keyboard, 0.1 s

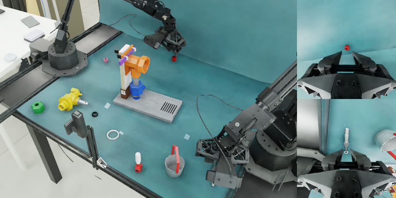R 213 772 519, -5 98 20, -98 -9 20, 27. L 109 731 1102, 20 96 18, -67 0 75, 40. Camera 796, 0 69 73, 100 0 0

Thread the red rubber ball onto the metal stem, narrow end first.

R> a2 f1 x1
